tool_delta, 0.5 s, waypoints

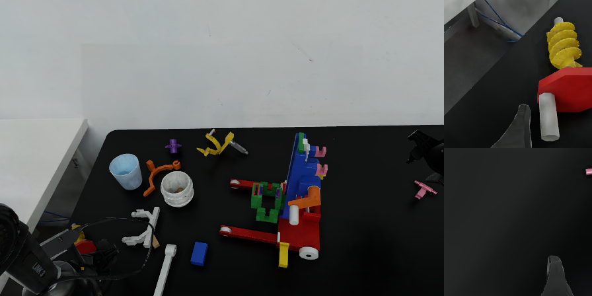R 421 494 380, 9 91 41, 57 29 -77, 43. L -323 575 228, -45 66 60, 80 0 59, 75. Camera 635, -3 73 68, 100 4 0

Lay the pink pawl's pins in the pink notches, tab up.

R529533526497516455501 L505500499500503500501
